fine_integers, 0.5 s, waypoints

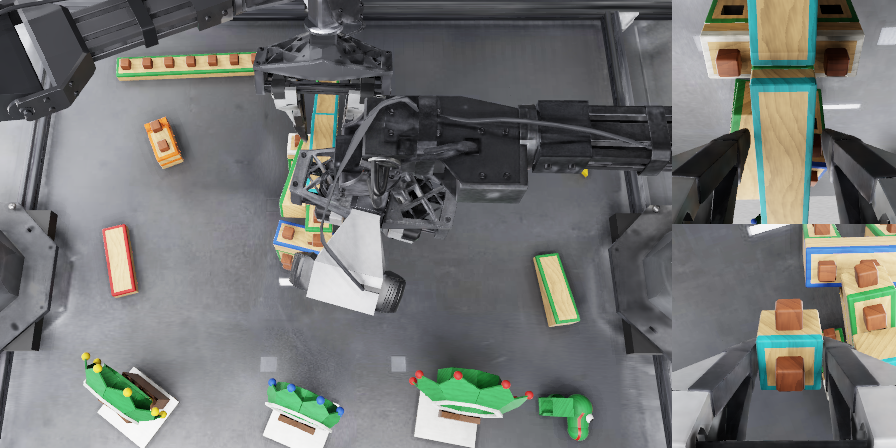R 31 -36 194, 0 -1 -100, 24 97 -1, 31. L 162 12 136, -45 1 -89, -4 -100 1, 40. Camera -156 -1 806, 29 0 -96, 0 -100 0
3099,-3568,19352,3811,31149,-200,3107,16156,1212,13616,30541,-597,-7260,3973

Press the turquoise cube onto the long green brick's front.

3329,-3837,19331,3795,31138,-176,0,16140,1332,13444,30645,-563,-7350,0
